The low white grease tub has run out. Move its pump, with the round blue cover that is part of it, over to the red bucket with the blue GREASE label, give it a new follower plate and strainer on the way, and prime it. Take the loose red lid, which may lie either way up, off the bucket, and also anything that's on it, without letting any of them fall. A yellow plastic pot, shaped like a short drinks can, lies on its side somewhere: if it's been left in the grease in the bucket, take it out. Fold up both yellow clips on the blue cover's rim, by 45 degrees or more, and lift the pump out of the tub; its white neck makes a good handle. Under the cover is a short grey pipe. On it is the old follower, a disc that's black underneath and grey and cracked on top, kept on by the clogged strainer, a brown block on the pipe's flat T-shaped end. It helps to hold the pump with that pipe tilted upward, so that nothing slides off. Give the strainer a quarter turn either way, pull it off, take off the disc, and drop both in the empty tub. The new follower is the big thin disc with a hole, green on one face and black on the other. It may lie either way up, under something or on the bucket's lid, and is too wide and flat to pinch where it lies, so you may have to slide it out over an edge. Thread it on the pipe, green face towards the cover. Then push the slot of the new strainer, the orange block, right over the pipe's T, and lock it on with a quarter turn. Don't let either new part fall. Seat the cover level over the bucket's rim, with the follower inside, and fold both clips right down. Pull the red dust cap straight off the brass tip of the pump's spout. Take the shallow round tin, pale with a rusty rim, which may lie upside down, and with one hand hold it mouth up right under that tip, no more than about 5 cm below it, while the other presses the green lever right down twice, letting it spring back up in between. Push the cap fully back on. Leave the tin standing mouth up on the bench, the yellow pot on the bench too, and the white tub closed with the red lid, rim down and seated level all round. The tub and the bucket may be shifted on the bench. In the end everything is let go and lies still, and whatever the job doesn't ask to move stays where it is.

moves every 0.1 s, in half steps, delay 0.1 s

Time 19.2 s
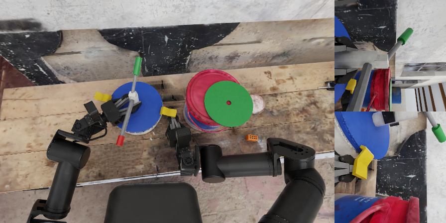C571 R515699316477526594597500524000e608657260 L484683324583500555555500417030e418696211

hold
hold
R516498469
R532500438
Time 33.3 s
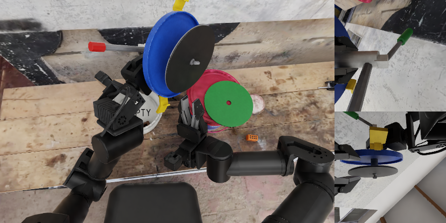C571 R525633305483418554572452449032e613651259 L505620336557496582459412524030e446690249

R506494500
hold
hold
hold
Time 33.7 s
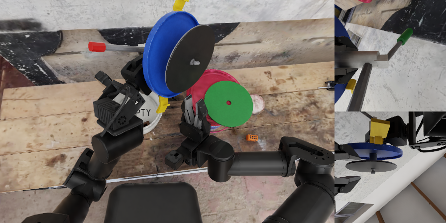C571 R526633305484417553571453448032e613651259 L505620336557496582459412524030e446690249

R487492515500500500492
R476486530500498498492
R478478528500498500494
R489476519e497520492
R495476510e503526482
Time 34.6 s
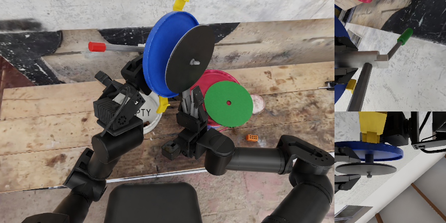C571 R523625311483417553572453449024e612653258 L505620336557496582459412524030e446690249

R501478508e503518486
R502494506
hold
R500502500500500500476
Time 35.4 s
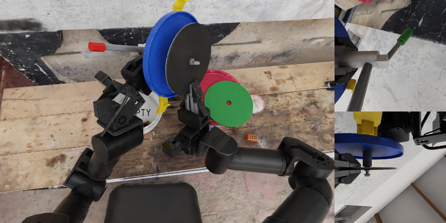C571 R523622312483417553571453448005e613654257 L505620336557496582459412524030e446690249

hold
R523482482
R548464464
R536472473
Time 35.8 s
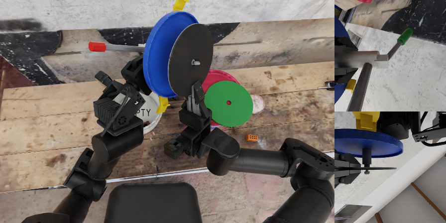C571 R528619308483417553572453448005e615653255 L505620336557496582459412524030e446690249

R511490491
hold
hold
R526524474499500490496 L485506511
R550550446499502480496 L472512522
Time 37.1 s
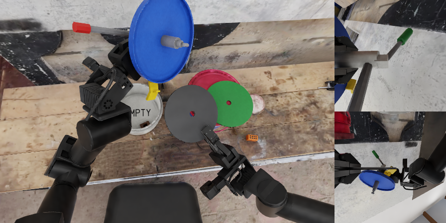C571 R534658291433473569514404476005e633631220 L498613343557496582459412524030e433682259

R369532542467492458496 Le471484510
R360528554467494466496 Le463480513
R358540558466496474496 L498496498
R368554566466500478496 L500496498
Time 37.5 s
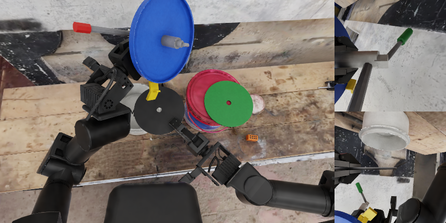C571 R508669301429514569485401505005e625644238 L498613343557496582459412524030e429679260

R390568562469502482496
R406570557473504486496 Le476486508
R445564538485504493496 Le473482508
R473552518 L498496498
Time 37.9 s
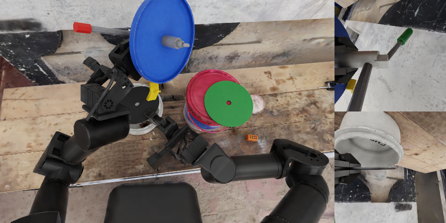C571 R490683312433534566476406524005e610657259 L498613343557496582459412524030e427678261

R494536504
R498516498
hold
hold
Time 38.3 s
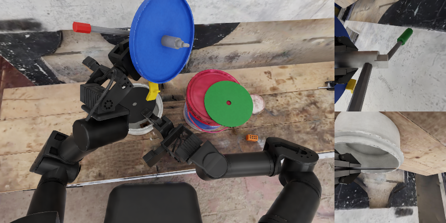C571 R490688313433534566475406524005e607659260 L498613343557496582459412524030e426677261

hold
R498500498500498500524
R498500498500500500524
R521494480500500500519
R541490459500500500505
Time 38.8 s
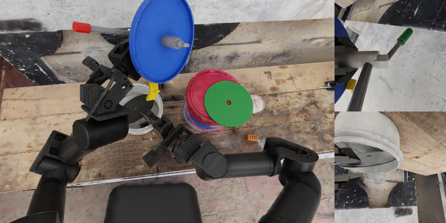C571 R490687311433534566476406524027e610657257 L498613343557496582459412524030e426677261

R568492441476498506500
R579494430453494513500
R590480435437498519500
R592478437423504522500
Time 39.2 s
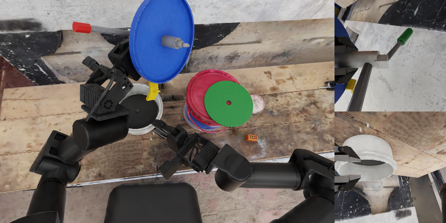C571 R504687297427547550482416552027e623646244 L498613343557496582459412524030e426677261

R592468441420514524500
R594464445418522524500e544394393
R593462453420526526505
R592462467426532525505
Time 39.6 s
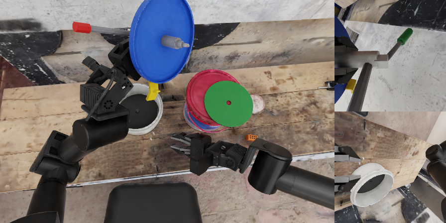C571 R521681283421556526503460592028e633627224 L498613343557496582459412524030e426677261

R593470479430536529500
R593470487432538533500
R598478497432542535500e486436423
R598480503434544537500e483440437
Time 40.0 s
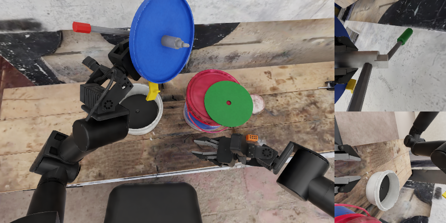C571 R538674279414546521530515594031e633614206 L498613343557496582459412524030e426677261

R601486509435546541500
R601486515437546543500
R604488521439546545500
R604486527441546546500
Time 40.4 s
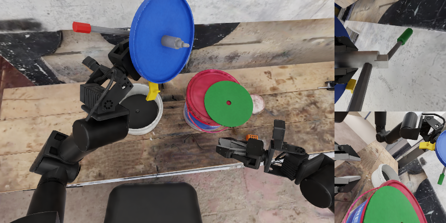C571 R558669282410529532543566562031e630607198 L498613343557496582459412524030e426677261

R603482535441542550500
R603476545444540554500
R592470556452536554500
R582468558458532553500
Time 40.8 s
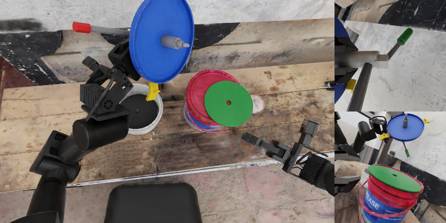C571 R578664290414510550522596518031e630605199 L498613343557496582459412524030e426677261

R560474548469524542500
R543484537478516530500
R519492519489508515500
R506498506
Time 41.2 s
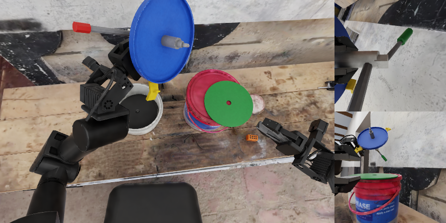C571 R587660298420500560500600500031e631607203 L498613343557496582459412524030e426677261

hold
hold
R494518504
R487536511
R475538516
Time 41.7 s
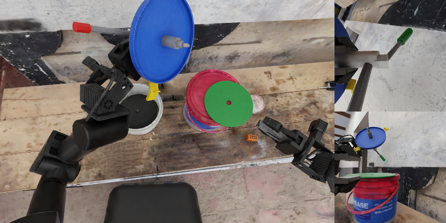C571 R586663299420500560500600500031e632608204 L498613343557496582459412524030e426677261

R469530520
R465514521500498500495
R465506521500498500495
R468498522500500502494
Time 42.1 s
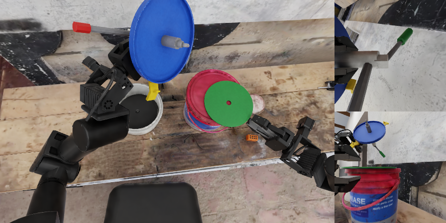C571 R580667303420501560501600500028e633613208 L498613343557496582459412524030e426677261

R468496522
R479496514
R492496507
R498496502
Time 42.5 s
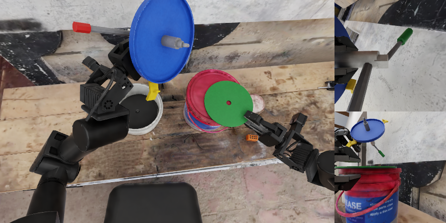C571 R576667306420500560500600499025e633614210 L498613343557496582459412524030e426677261

R500496502
R500496502
hold
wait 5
R498500500500500500475
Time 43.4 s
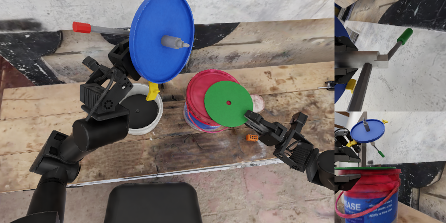C571 R576667306420500560500600500025e633614210 L498613343557496582459412524030e426677261

R498500500500500500475
R498500500500500500485
hold
hold
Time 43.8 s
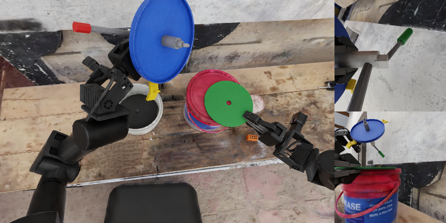C571 R576667306420500560500600500005e633613209 L498613343557496582459412524030e426677261

hold
R498464502504500498496
R496430504506500494496
R484416507522510476496
R473420508537518461496
R456424503546524449496
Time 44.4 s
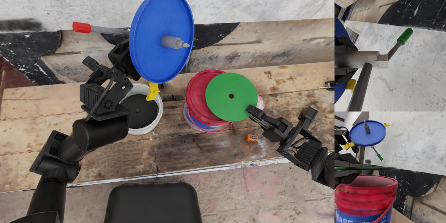C571 R573653308425504566516598513005e631608202 L498613343557496582459412524030e426677261

R452428503554530442496
R442430500558534440496
R438436498560536438496
R434436497562536439496
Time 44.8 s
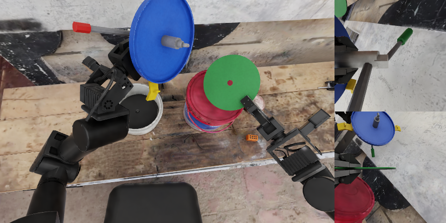C571 R564639311447503585565566538005e630605197 L498613343557496582459412524030e426677261

R434442497562540439496
R431440495570546437496e530608612
R425426493581552432496e521624631
R423412492593558427496e505628650
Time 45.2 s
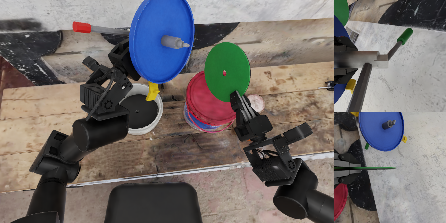C571 R553633311465490593591522536005e633617211 L498613343557496582459412524030e426677261

R423400492603564426496e486624663
R425394489605564430496e466614667
R427402487598556441496e449598654
R431424489584550448496e439580631
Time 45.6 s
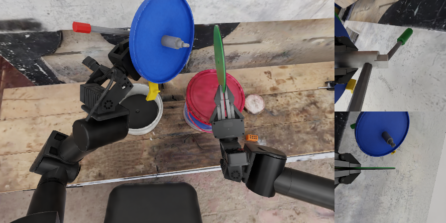C571 R540618310485446583594465494005e629635236 L498613343557496582459412524030e426677261

R435446495571546455496e436564609
R442468500554536464496
R446482506542528471496
R451502516523516484496
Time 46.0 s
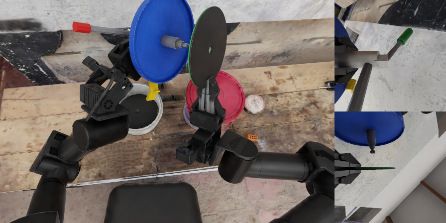C571 R529609309486418556573453451005e618647254 L498613343557496582459412524030e426677261

R456520525508504495496e456538533
R475516516e477530512
R495510508
hold
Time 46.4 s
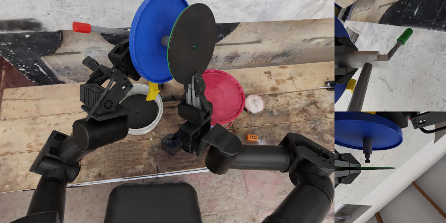C571 R523612312485417554572454448005e612651260 L498613343557496582459412524030e426677261

hold
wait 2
R492506501
R484510503
R482512507
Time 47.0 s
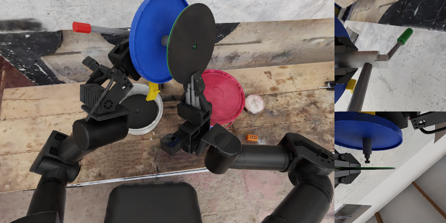C571 R522612312485417553572454448005e611652260 L498613343557496582459412524030e426677261

R485512509
R485512509e482526501
R485512511e482530499
R485516513
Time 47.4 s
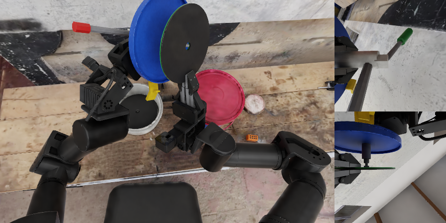C571 R519614314485417553571454447005e608655262 L497613343557496582459412524030e426677261

R483516511
R483512511
R483512511
R488510507
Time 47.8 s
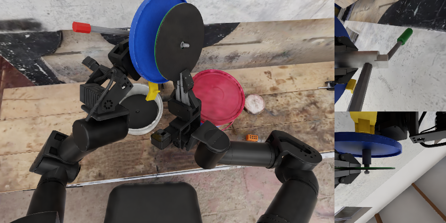C571 R516616317486417553572454448005e605658263 L498613343557496582459412524030e426677261

R496504502e496510496
Re500508494
hold
hold
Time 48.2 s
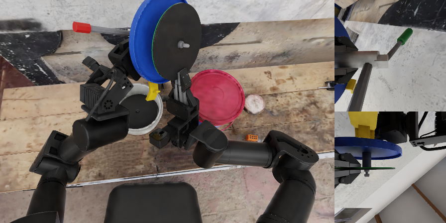C571 R515617317485417553572454448005e604659263 L498613342557496582459412524030e426677261

hold
R500502500500500500516
R500502500500500500516
R500502500500500500513
hold
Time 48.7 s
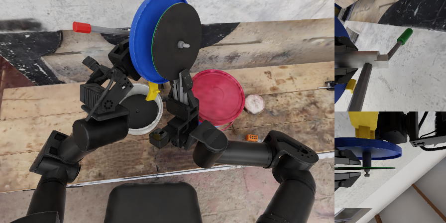C571 R515617317485417554572454448019e604659263 L498613342557496582459412524030e426677261

hold
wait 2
R505524484
R508548469
R531574460480488499506
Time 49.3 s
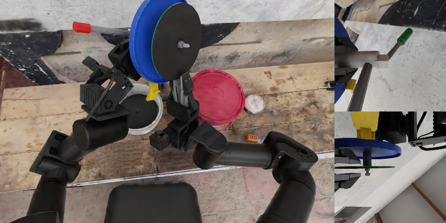C571 R516621314486416553572455447019e607659259 L498613342557496582459412524030e426677261

R555584456464476503506
R579588452454472505511e602460386
R585590452446468508508e601432376
R589590451445472510513
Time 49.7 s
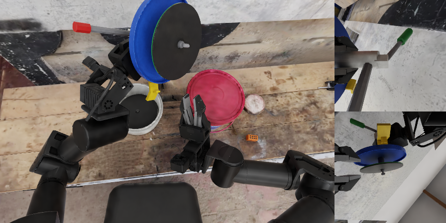C571 R529638304476434571583447480030e621653242 L498613342557496582459412524030e426677261

R591588449445478512509
R591590451445486516513
R591590455445492518509
R593592461447500518513
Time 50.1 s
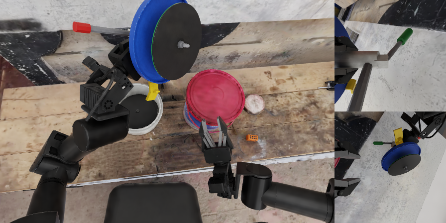C571 R546655294472462588590458510044e632636224 L498613342557496582459412524030e426677261

R596594465449504518509
R596596471453510519513
R597598477455514519510
R595598483459518517510
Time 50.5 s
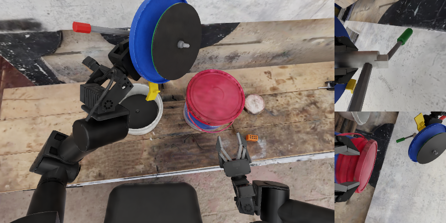C571 R566673289481490598596478516059e634627216 L498613342557496582459412524030e426677261

R595598487463520515506
R594596491467522514500
R594596495469522514500
R592594495471522514500
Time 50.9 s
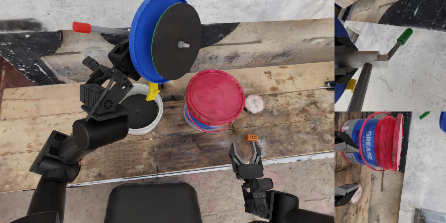C571 R585692287497513599600492504064e634627215 L498613342557496582459412524030e426677261

R592590495473524512500
R572570495479518510500
R552552494484514507500
R526528496492508505500
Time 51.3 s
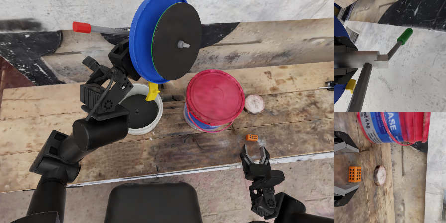C571 R601707286509529595600499491064e634629215 L498613342557496582459412524030e426677261

R506508498
R500500500
hold
hold
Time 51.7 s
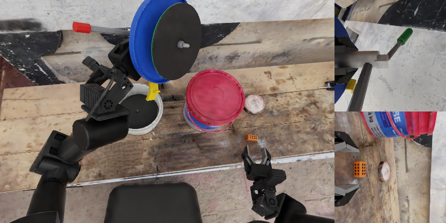C571 R601708286510529595599500490064e634631216 L498613342557496582459412524030e426677261

R503508516
R504518532
R503518544
R503518546504498500500
R503516544504498500496
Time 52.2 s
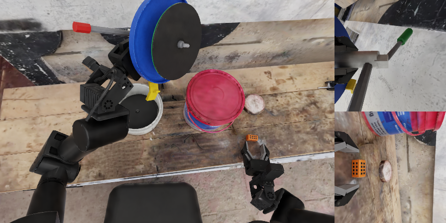C571 R603713293509530595600500490064e634633217 L498613342557496582459412524030e426677261

R503516542
R500506528
R499500512
R498498504
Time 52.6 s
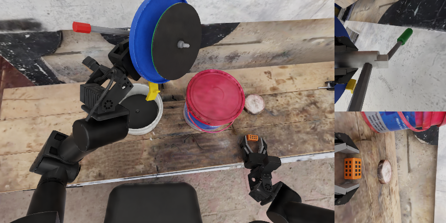C571 R603715298509529595600500490061e633636219 L498613342557496582459412524030e426677261

R498498504
R498498504
R498498504
R500498504
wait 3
R500498500502500500469
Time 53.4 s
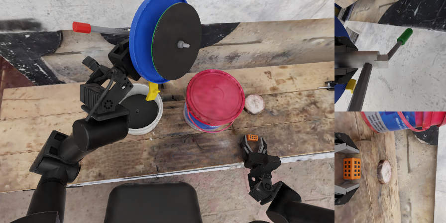C571 R603715298509529595600500491061e633637219 L498613343557496582459412524030e426677261

R500498500502500500469
R500500500500502500478
R500500500500502500489
R498500500500500500489
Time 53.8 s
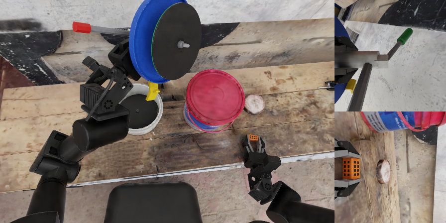C571 R603714298510528595599500490042e633636219 L498613343557496582459412524030e426677261

R498500500500500500489
R498464500500498498490
R496426500502496498490
R491384515517480481490
